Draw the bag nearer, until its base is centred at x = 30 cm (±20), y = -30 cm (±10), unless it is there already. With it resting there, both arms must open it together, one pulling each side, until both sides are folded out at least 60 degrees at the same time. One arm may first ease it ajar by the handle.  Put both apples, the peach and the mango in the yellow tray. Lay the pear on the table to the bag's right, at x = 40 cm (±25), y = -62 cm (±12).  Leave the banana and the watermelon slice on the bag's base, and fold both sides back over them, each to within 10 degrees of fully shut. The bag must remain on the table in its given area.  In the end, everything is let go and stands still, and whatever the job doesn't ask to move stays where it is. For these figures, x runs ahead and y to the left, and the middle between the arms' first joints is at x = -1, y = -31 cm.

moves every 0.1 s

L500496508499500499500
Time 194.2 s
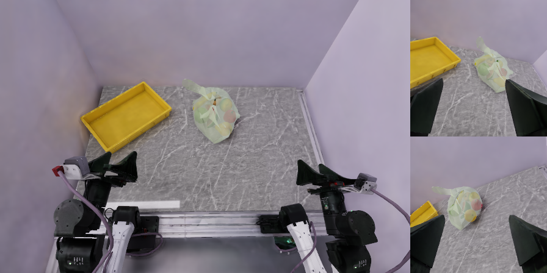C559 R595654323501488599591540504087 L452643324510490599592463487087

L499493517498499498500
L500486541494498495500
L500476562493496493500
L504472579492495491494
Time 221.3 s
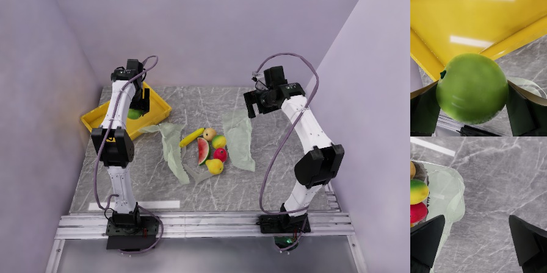C559 R571690397485585551594495535087 L432703401472592527595524517079

L445545529505468502490
L462547521503478502490
L482546511500489501490
L494544506499494501490
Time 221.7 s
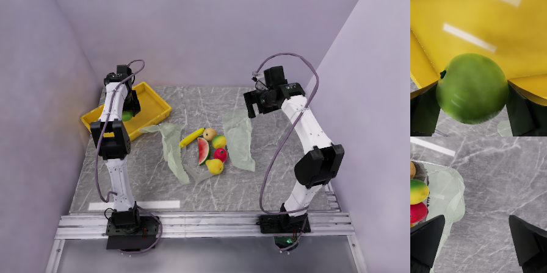C559 R571690397485585551594495535087 L419716407466592521589525538079

L498539503499497501490
L498534502500497501490
L497527501
L497521502501498502490
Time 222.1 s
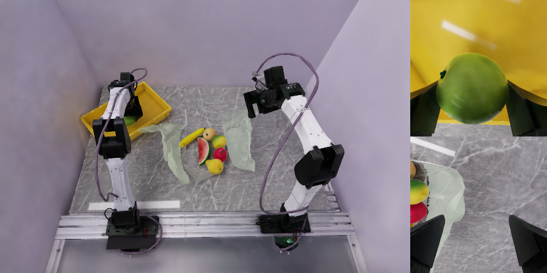C559 R571690397485585551594495535087 L419727407466592519589525538079

L497515501
L497509500
L498505498
L498504496
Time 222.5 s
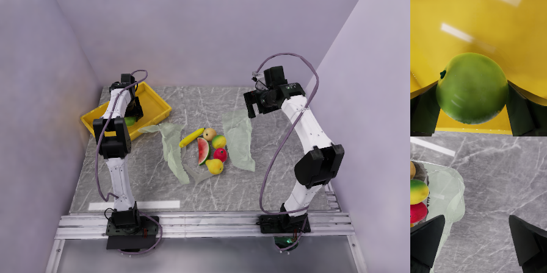C559 R571690397485585551594495535087 L419730409466592521589524539079

L498504495
L498504495
L499502497
hold
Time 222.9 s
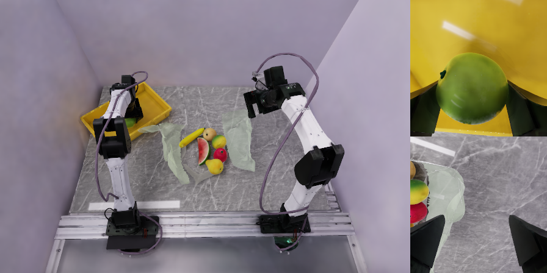C559 R571690397485585551594495535087 L419731408465592519588526540079

hold
hold
hold
hold
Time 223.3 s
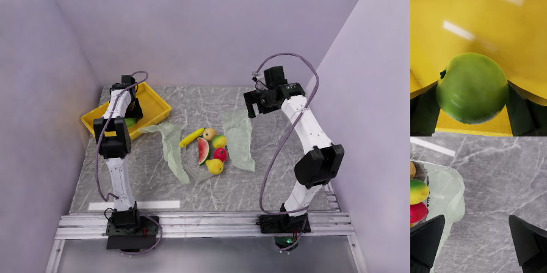C559 R571690397485585551594495535087 L418731408464591519588526540079

L501499500500500500514
L501499500500500500508
L500499500500500500508
hold
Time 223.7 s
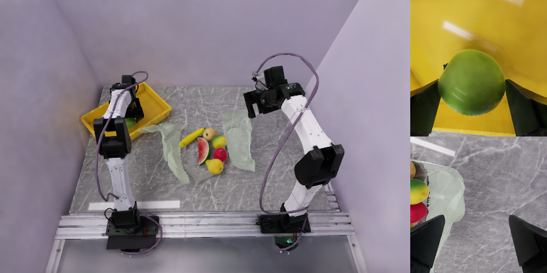C559 R571690397485585551594495535087 L419731408464591519588526540086

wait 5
L500492500
L500484500
L502461499
L504440498
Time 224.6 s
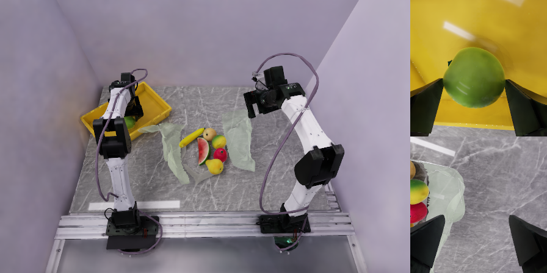C559 R571690397485585551594495535087 L419725408464591520588526540086

L525434488501507498500
L546439474500514496500
L567452459497520494500
L579448456499524492500
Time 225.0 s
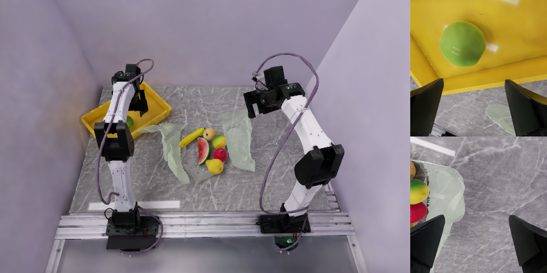C559 R571690397485585551594495535087 L431710404468592523592525530086

L580445460503525490500
L578449461503525490500
L578461460502525490495
L579471458500525490495
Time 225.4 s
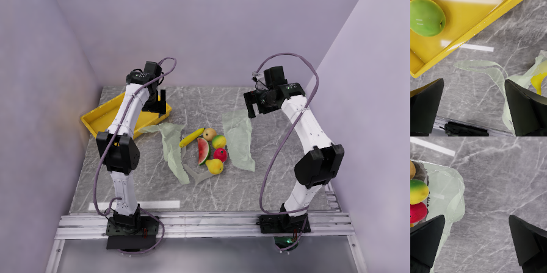C559 R571690397485585551594495535087 L456696394481592534598517508083

L582482455499526490500
L583486456499526490500
L583493456499525490500
L583497459500524489500
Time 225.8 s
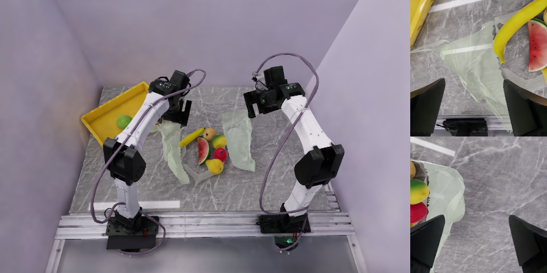C559 R571690397485585551594495535087 L482694381496594535598511481081

L581509461500524488500
L580518465501524487500
L577528469501523486500
L576534474502523485500
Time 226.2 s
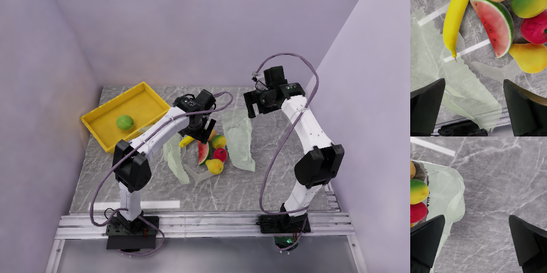C559 R571690397485585551594495535087 L505704368509595530590505458081

L572535478503522485500
L569535482503522485500
L557527489503518486500
L545522494502515489500
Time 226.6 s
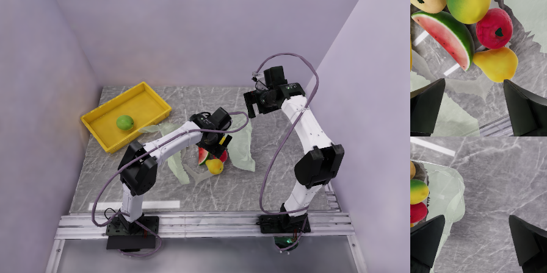C559 R571690397485585551594495535087 L521715361522593528581498442081

L528514499501509492500
L517506501501506494500
L511502500500505495500
L508502499500505496500
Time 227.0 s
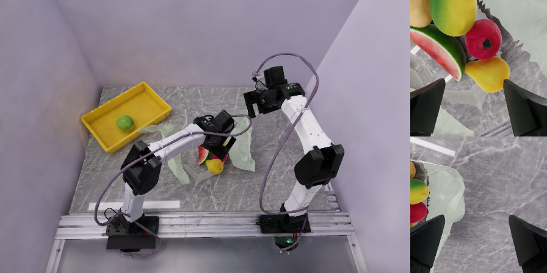C559 R571690397485585551594495535087 L525717362526592529580496439081

L507502497499504496500
L506503497499504497500
L505501498499503497500
L504499499500503498500
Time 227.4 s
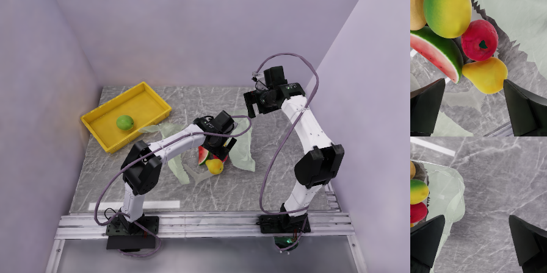C559 R571690397485585551594495535087 L526717361529592528578494438081

L503499500
hold
hold
hold
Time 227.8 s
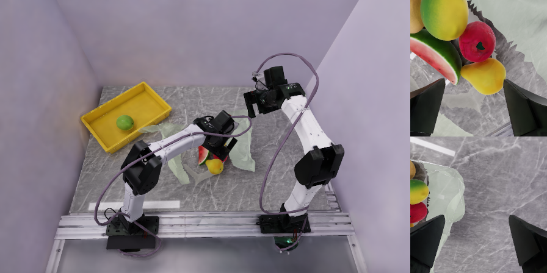C559 R571690397485585551594495535087 L527717361530591527577493436081

hold
L503508502
L507516503
L514532507500499500495
L519547510499499501495
L519549511
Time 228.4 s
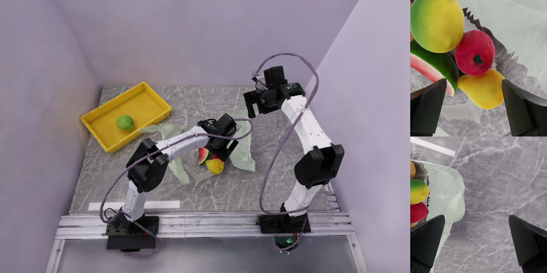C559 R571690397485585551594495535087 L531726363530592526576494435077

L517544512
L514529511
L512518511502498497500
L508510508502498498500
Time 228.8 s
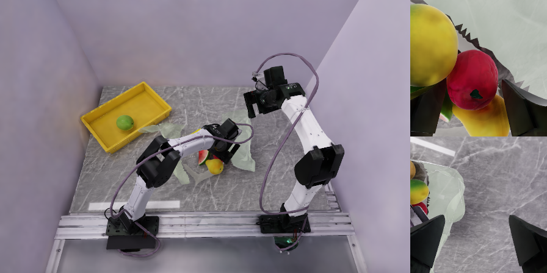C559 R571690397485585551594495535087 L534736365530592526576494435077

L505505505
L503503502
L501503502
L501503501500498500463
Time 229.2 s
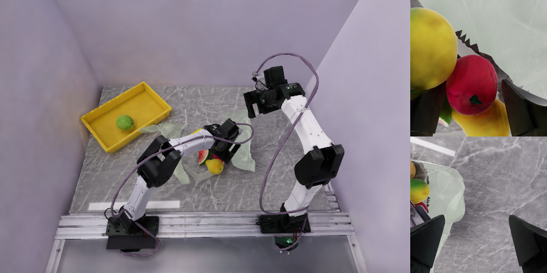C559 R571690397485585551594495535087 L535736366531591527576493435072

L501503501500498500463
L501503501500498500473
L500503501500498500479
L500503500500499500479
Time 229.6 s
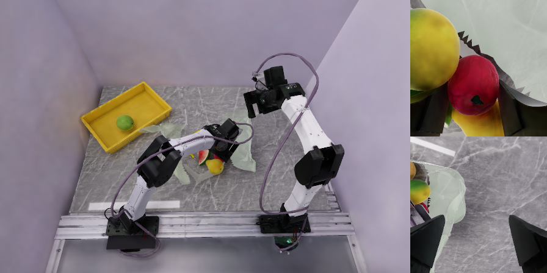C559 R571690397485585551594495535087 L535736366531591527577493436062

L500503500500499500479
L500503499
L500503499
L499493499
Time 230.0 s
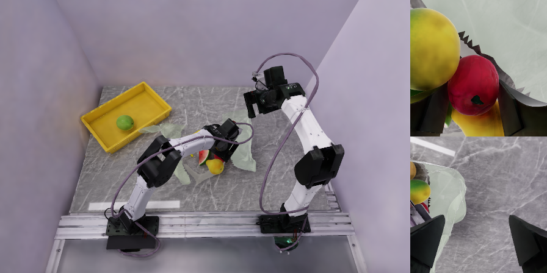C559 R571690397485585551594495535087 L535736366531591527577493437061

L498484499
L498461498
L497438498
L498439499
L498450500
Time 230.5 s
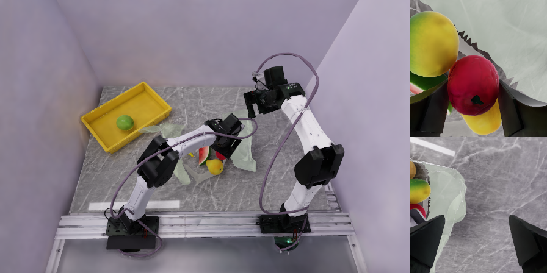C559 R571690397485585551594495535087 L536728367530591527577493437061

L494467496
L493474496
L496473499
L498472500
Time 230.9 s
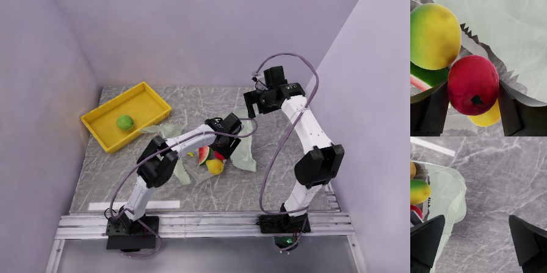C559 R571690397485585551594495535087 L534727365528593525577493437061

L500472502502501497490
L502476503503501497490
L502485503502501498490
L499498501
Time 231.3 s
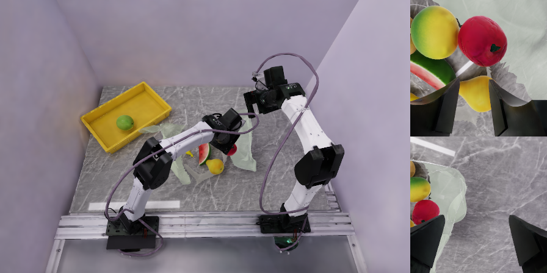C559 R571690397485585551594495535087 L535719366532591528577493437041

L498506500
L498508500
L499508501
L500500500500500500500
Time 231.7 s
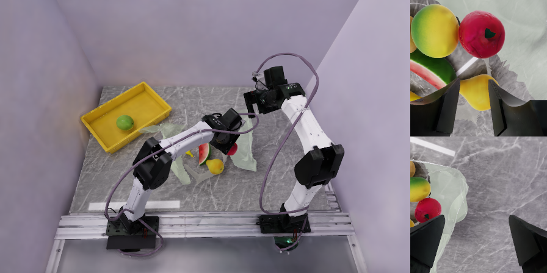C559 R571690397485585551594495535087 L535719366531591527577493436040

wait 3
L500500501499496499500
L501499501497492498500
L502498501493482495507
L503497501490473492507
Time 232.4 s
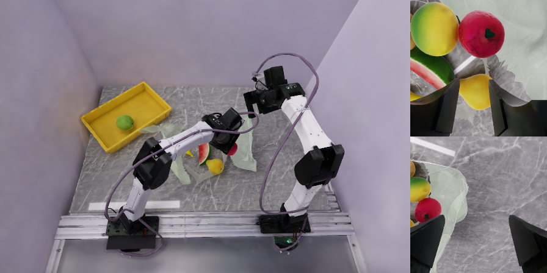C559 R571690397485585551594495535087 L535719365531591527579491439041

L505498501486463490512
L504499502484457488507
L505498503482453487512
L506499503481451487507
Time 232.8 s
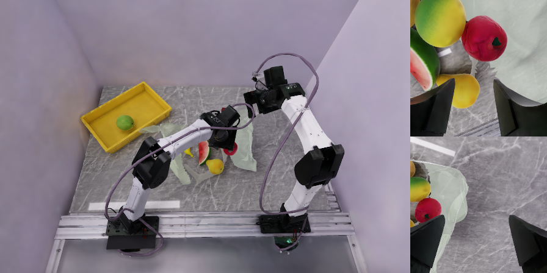C559 R571690397485585551594495535087 L536717366530591528593478471054

L507498502481450486512
L508498502480450486507
L508498501480450486511
L506498501480450486507
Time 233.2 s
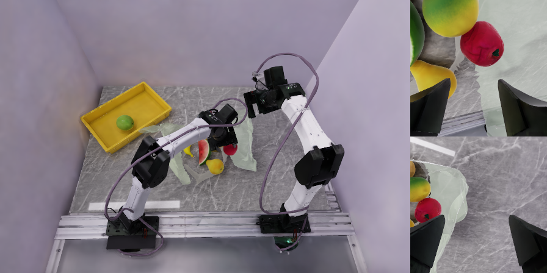C559 R571690397485585551594495535087 L539716367529592527591465523069

L505499501481452487510
L503499500482454487506
L500500499484463490506
L499499499488470492500
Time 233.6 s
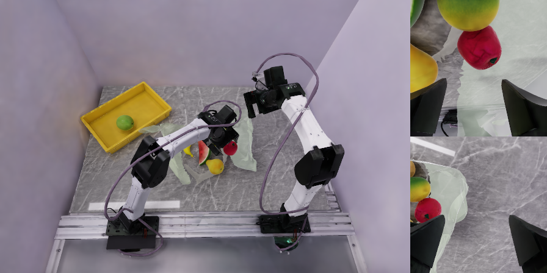C559 R571690397485585551594495535087 L540716367528593524573463558077

L500496500493480494500
L498497499495488496500
L497498498497493498500
L497499498498496499500
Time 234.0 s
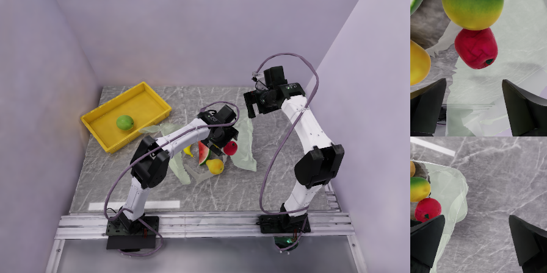C559 R571690397485585551594495535087 L541715368528593524562463569078

L496500498498497499500
L496500498498497499500
L496500498
L498499499
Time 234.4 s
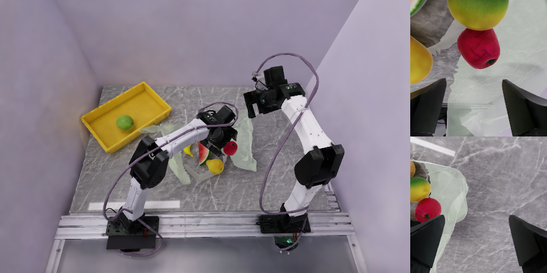C559 R571690397485585551594495535087 L540715367528593523560464571078

hold
hold
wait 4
L502501503497498502500
L503501505494496503500
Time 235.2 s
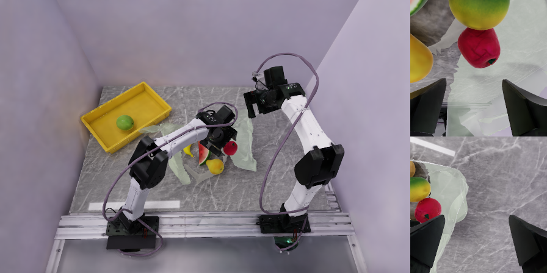C559 R571690397485585551594495535087 L540714367528593523559464572078

L507503510484490507505
L511511515475485511505
L509538511475487512500
L501562498478491513500
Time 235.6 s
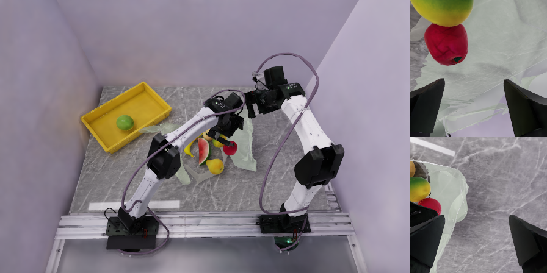C559 R571690397485585551594495535087 L547713377526595516551473582083

L491568484482495512500
L496557487489498508500
L500545493494499505500
L504539498497499503500
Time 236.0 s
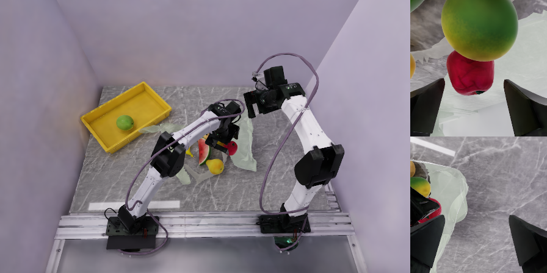C559 R571690397485585551594495535087 L545726374519598506549485586083

L505530500497499502500
L503526498497500502500
L502523497497500503500
L501521496497500503500
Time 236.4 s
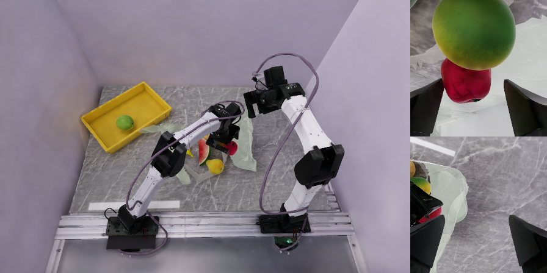C559 R571690397485585551594495535087 L546728375520598508548484586083

L500520495497500503460
L500520495496501504460
L499519495496501504467
L499516496497501503484
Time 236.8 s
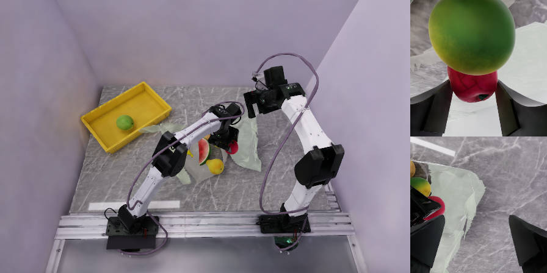C559 R571690397485585551594495535087 L546729375520598507548484586057

L498515495497501503484
L497513495498501504484
L496512495498500504490
L496512496498500504490
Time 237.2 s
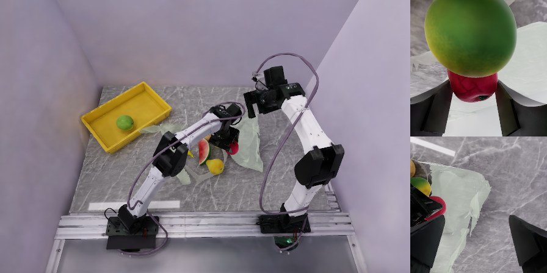C559 R571690397485585551594495535087 L547730374521598506549484586057

L495502496499500503490
L494494496
L493472496501500501490
L493450496502500499490
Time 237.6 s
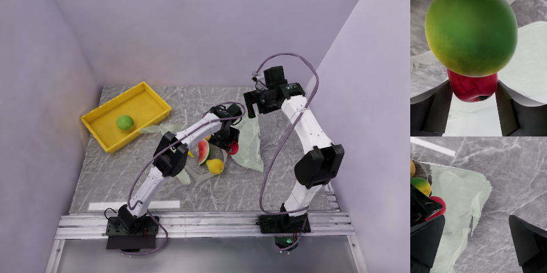C559 R571690397485585551594495535087 L547729374520598505549486586057

L477436505506503499490
L465425517511506498490
L442430531516511499490
L424429543520515499490
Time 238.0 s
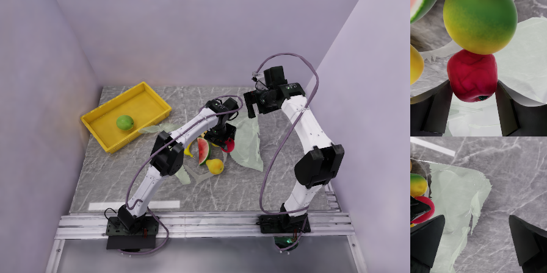C559 R571690397485585551594495535087 L539721376518598505554486583057

L412431551524517500490
L409438551525520501490
L414446549526522502490
L419451546526525503490
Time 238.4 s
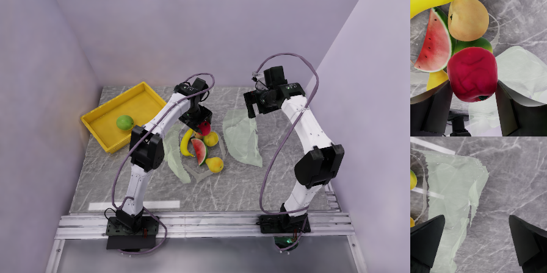C559 R571690397485585551594495535087 L511711391517597516564477573057

L420454546526525505490
L419454547527525506490
L417455548527524509490
L417455550528524511490
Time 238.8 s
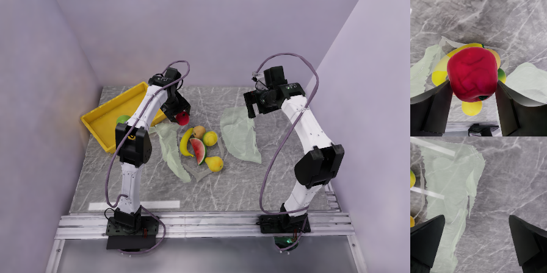C559 R571690397485585551594495535087 L485709403515596525578473557057

R496500495499499500500 L417457552529524514490
R491500490498497499500 L416463554528524516490
R478503473495493499500 L416477554526523518490
R466506457492490498500 L416490555523522520490
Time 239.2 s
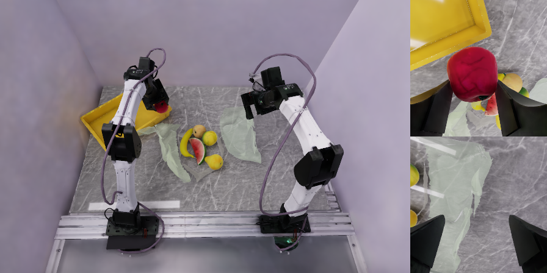C559 R568690396484585551593495537087 L463705414511592539588473539057

R456509440489486497500 L421504552521521522490
R452510432487485496500 L425508553522520524490
R452517430486485495500 L446516544515516518490
R455524430484486494500 L462524535508512512490
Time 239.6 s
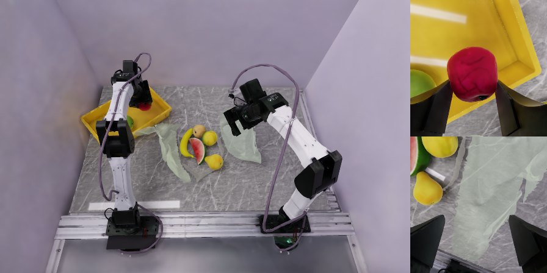C559 R549693375477590537582497557087 L440718425501590544597488522057

R459536433484487492500 L479527526502508507490
R462543437485488491500 L489523519501506504490
R467547444487489490500 L492507514504503503490
R471548453490490491500 L492501511505502502490
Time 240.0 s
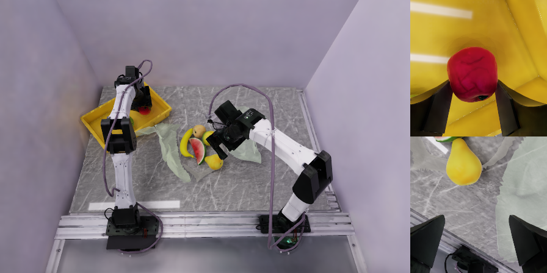C559 R535704355478595520570501572087 L437730428501592540598491518057

R479540470493494493500 L493507510505501502490
R486535482495497494500 L493512510505501502490
R494524494497501495500 L493512509505501502490
R498515499498502496500 L493512509504501502490
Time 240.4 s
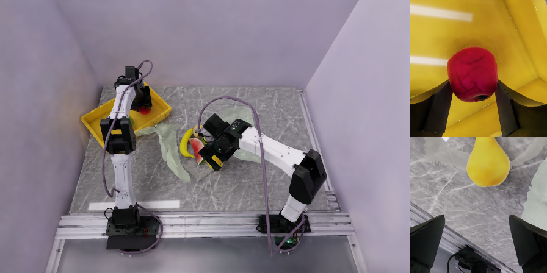C559 R530711348480597515565502576087 L437730429501591542598491517057

R501511501499503496500 L493512508503501502490
R503510501498503496500 L493512507
R503510501498503496500 L493512505
R503510500498502496500 L493512505
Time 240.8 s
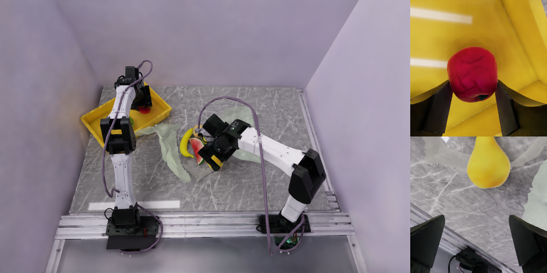C559 R530712348480597514565502576087 L437730429501590543598491517057

R503509500499502496500 L493512504
R502505500 L493512504
R502501500 L493512504
L493512504
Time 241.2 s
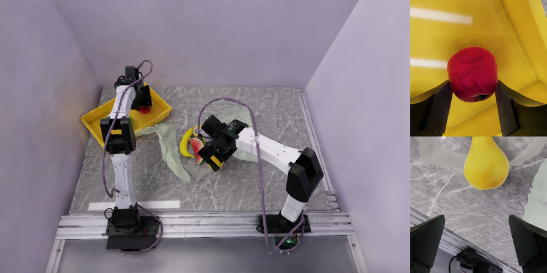C559 R530714349483598514567501574087 L437730430501590544598491517057

L493512504
L493512504
L493512504
L493512504
L493512504
L493512504
L493512504
L493512504
R499504504499496500500 L493512504501501501520
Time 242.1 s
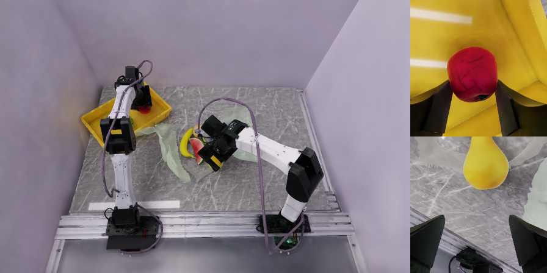C559 R531714349483598514567500574087 L437730430501590544598491517057

R498507509499492500500 L493512504501501501520
R494520519500486500500 L493512503500501501517
R490529528500481501500 L495498504
R486535528502484503500 L496481509506501501500
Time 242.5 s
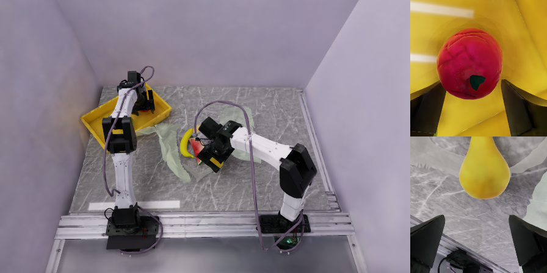C559 R531722351488599510559499581087 L437738428501592539598492516075

R484537525502489505500 L496482509506500501500
R483531519503493507500 L497482508506500501500
R485528514503496507500 L498483506505499500500
R488523511502497506500 L499484504504500500500
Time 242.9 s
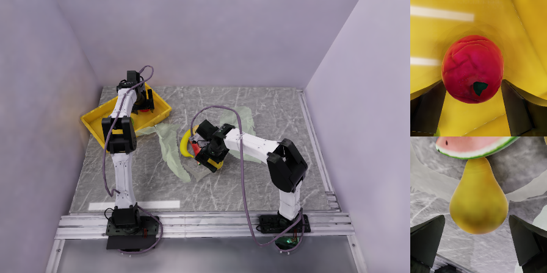C559 R528732355486598510554499584087 L436737430500591542599493515075

R490518510502498505500 L500485503
R491510509501498505500 L501485502
R493506507501498505500 L501485502
R495503505500498504500 L500486502
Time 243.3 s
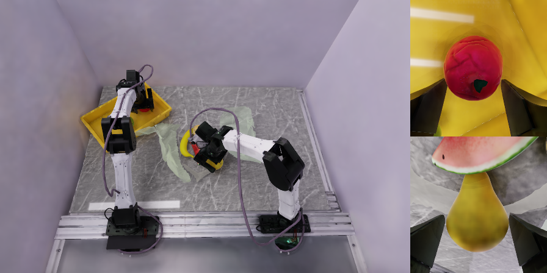C559 R527735356485598511554499584087 L436735430500590543599493515075

R496502504500498504500 L501491501
R497501503500498503460 L501497500
R497501503500499503460
R498501503500499503468 L501503499
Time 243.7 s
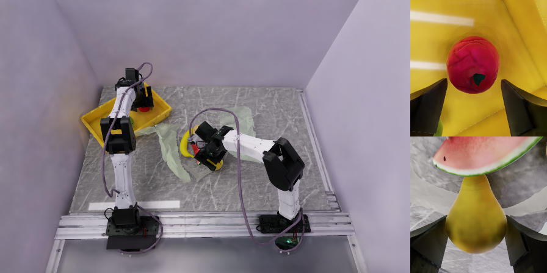C559 R526735356483598511553499585068 L436733431500589545599492515075

R499501503500499502477 L501503499
R499501502500500502477 L501503499
R499501502501500501477 L501503499
R499501502 L500495499
